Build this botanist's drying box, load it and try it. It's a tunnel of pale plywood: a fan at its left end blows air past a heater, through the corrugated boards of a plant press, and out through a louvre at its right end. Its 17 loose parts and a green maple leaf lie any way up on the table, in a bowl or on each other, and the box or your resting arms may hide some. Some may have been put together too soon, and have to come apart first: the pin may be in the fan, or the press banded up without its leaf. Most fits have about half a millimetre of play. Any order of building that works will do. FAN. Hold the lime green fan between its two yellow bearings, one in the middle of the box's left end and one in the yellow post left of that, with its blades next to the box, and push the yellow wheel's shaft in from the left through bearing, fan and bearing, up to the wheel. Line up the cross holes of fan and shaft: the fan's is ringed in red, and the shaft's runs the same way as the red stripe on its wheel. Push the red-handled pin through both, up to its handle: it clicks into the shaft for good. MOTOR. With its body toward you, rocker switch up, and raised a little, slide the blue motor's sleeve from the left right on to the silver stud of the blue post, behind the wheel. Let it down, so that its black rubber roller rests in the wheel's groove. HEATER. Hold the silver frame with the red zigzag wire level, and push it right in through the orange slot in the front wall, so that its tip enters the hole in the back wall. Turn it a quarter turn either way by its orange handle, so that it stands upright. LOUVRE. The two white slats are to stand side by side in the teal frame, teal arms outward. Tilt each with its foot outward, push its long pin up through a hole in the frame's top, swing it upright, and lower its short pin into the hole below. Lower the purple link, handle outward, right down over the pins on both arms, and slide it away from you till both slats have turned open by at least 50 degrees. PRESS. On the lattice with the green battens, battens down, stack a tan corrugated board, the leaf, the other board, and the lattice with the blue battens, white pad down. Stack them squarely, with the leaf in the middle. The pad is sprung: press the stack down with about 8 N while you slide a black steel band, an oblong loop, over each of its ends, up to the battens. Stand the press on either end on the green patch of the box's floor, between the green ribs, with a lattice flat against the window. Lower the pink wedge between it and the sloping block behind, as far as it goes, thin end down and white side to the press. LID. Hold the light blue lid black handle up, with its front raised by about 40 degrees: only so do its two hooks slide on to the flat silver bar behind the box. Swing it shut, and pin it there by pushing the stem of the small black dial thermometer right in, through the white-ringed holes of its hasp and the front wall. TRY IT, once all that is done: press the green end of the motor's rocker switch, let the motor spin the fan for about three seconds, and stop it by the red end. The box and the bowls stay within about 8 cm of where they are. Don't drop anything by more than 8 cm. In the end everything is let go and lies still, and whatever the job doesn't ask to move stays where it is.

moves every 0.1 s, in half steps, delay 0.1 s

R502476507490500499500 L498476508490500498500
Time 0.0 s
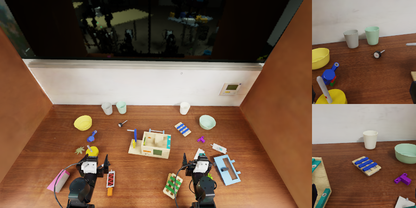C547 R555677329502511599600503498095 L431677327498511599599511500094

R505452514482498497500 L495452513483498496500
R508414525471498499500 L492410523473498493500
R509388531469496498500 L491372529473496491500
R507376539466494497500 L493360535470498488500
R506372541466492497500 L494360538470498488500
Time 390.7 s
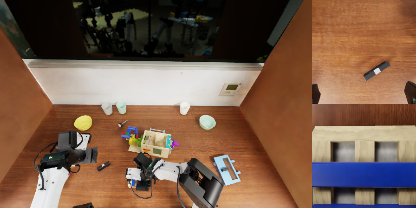C547 R482718306460592498496500600077 L422673326499587549600500503084

R500500500500500500490
R500500500500500500495
R500500500500500500495
hold
R500500500500500500506
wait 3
R500500500500500500514
R500500500500500500514
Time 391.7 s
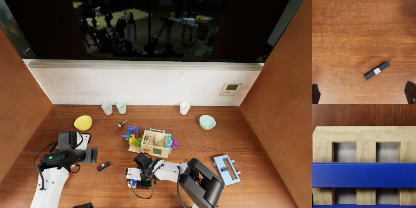C547 R482718306459591498496500600068 L422673326499587549600500503084

R500500500500500500509
hold
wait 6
R490472508503500503500
R482446514505500505500
R480422515507502506500
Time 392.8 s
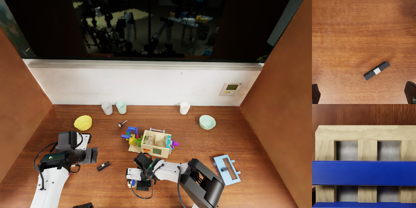C547 R483717306461592497496501600079 L422673326499587549600500503084

R476408521509504506500
R484414514511512507500
R489424510513520507500
R507448504511534507500
R521468499509544504500
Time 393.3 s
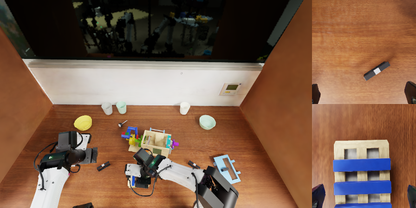C547 R482703307456590504500496600079 L422673326499587549600500503084

R536482503509552504500
R541486508509556504500
R545480518513558505506
R548478521513558507506
R556480525515558508500
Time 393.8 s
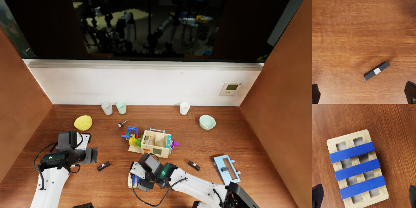C547 R489696307454586523529489595084 L422673326499587549600500503084

R561484526515560508500
R569486528515560508500
R575488530515560508500
R581492531515560508500
R589496531515562506500
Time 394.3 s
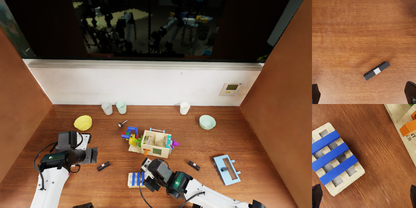C547 R501691311459578548561484577085 L422673326499587549600500503084

R597502533513564505506
R599502534513564505506
R599502534515562506500
R598504529515560506500
R596504529516560508500
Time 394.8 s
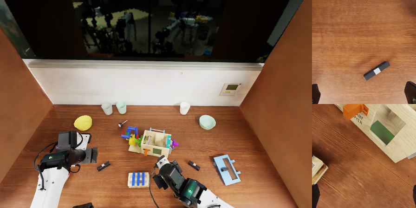C547 R519691316474570567585484550090 L422673326499587549600500503084

R594504528516560508500
R592508528516560508500
R590510527516558508500
R589510525516558508500
R588512520516558508500
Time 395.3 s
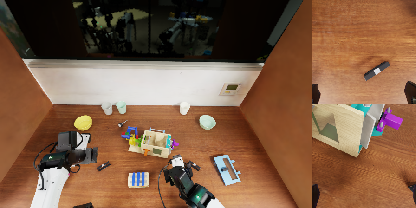C547 R535693320494561579598488516090 L422673326499587549600500503084

R585522516513558505500
R581534513510558502500
R576534511510558502500
R575532507512558503500
R567530505515558506500
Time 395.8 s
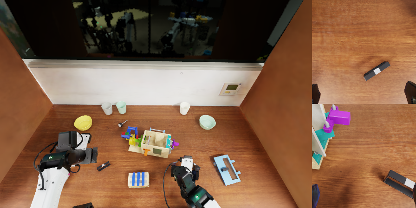C547 R546698324515556582599493487090 L422673326499587549600500503084

R562528501517558506500
R552532499515556506500
R547532495517556504500
R528514505521550507500
R513496516524544510500
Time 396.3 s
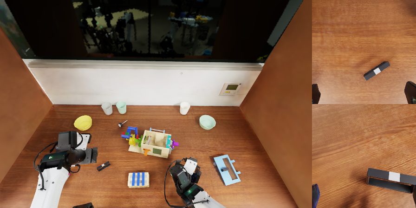C547 R554706325539552576589500455090 L422673326499587549600500503084

R515492508519532507500
R515490504515522504500
R518498494509514498500
R519506490501510494500
R522512485498508491500
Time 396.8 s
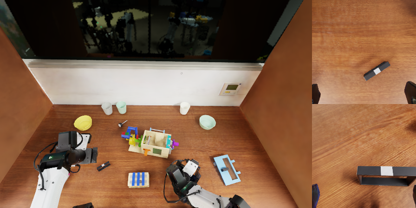C547 R556708325545551574584505445090 L422673326499587549600500503084

R522512485498508491500
R522510487498508491500
R519506490498506491500
R519506490500506494500
R519508488498506493500
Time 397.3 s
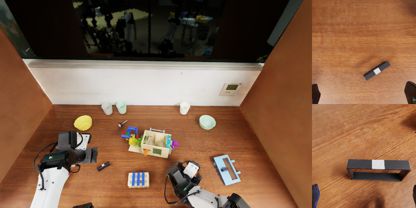C547 R558710323547552572583502445090 L422673326499587549600500503084

R519506488498506493500
R514504493500506494500
R512502495500504494500
R511500497500504494500
R512500495500504494500
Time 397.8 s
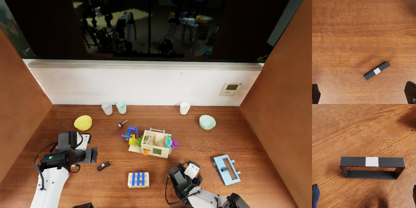C547 R559711322548552571583501444090 L422673326499587549600500503084

R509500496500504494500
R509498496500504494500
R509498498501504496500
R506496500
R504498499
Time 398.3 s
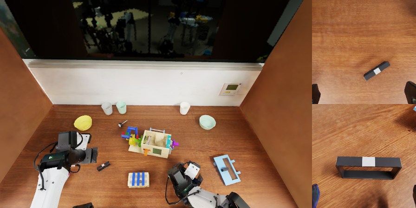C547 R559712322549551570582499443090 L422673326499587549600500503084

hold
R506506501
R510512502498500500500
R511514505
R509516506493496496500
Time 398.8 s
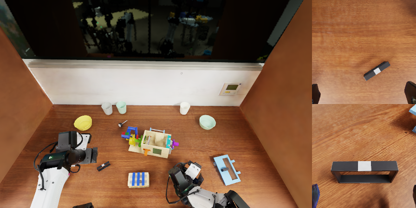C547 R562712322552549570580500440090 L422673326499587549600500503084

R504516509492494498500
R501516511494494499500
R498512514496494501500
R496512509494494500500
R493510504494492500500
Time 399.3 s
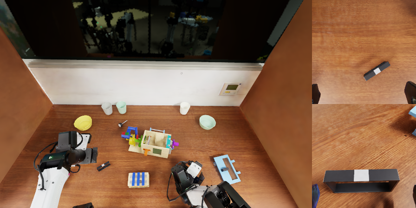C547 R564713325553549569580499440090 L422673326499587549600500503084

R491506504496492501500
R491504504497494503500
R493506502497494503500
R493504502497496503500
R494504500
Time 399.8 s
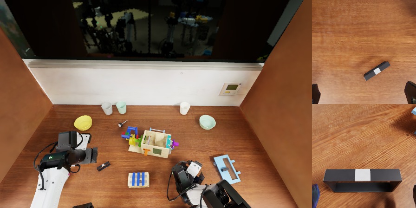C547 R563714325552550570581499441090 L422673326499587549600500503084

R496502501
R495498503
R497498503
R497498503
R497496503
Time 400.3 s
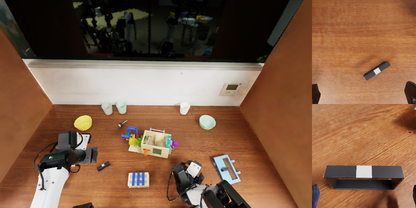C547 R563715325551551569581498442090 L422673326499587549600500503084

R499496504
R499496504
R497498503
R497498503
R499498504
R500498502
R500498502
R499498504
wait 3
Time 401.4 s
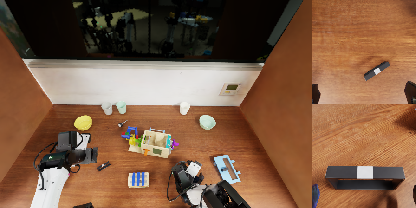C547 R563714325550551570581499442090 L422673326499587549600500503084

hold
R506504501
R509510504499500498500
R514516503495498497500
R514522502491498496500
R512522501491496496500
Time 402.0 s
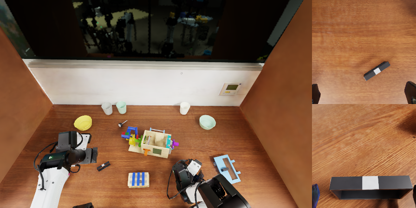C547 R563714328551549571581502441090 L422673326499587549600500503084

R511522499488496497500
R511518499490496498500
R510516502492496498500
R506516500492494498500
R503514497492494498500
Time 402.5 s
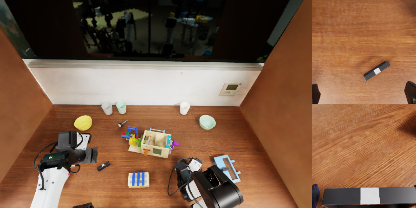C547 R565716330551549571580501441090 L422673326499587549600500503084

R500510494492496498500
R502510490492496498500
R502508492494498499500
R501506494
R501506494
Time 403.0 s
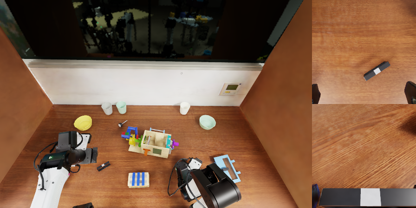C547 R565717330551550570581499442090 L422673326499587549600500503084

R501506494
R502506492
R502504492
R504504493
R503504495
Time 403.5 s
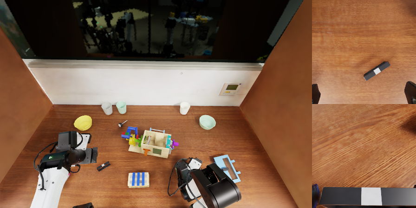C547 R565717330550550570582499442090 L422673326499587549600500503084

R501502496
hold
R500502498500500500470
R500500500500500500470
R500500500500500500486
